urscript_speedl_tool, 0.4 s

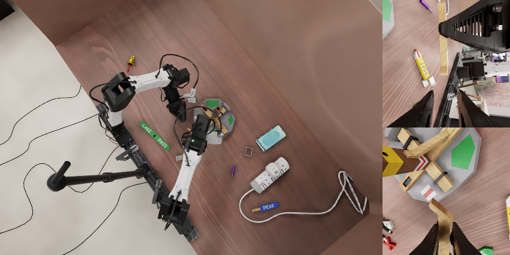R 43 1253 166, 12 94 31, -5 32 -95, 10. L -37 1246 222, 38 34 -86, -16 -89 -43, 25. Camera 1406, 0 99 15, 100 0 0

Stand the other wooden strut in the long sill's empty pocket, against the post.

speedl(in_tool([-0.049, -0.025, -0.001, 0.13, 0.03, -0.17]), a=5) # right
rq_move(255) # right
speedl(in_tool([-0.001, 0.000, -0.001, 0.00, 0.00, 0.00]), a=5) # left
rq_move(191) # left
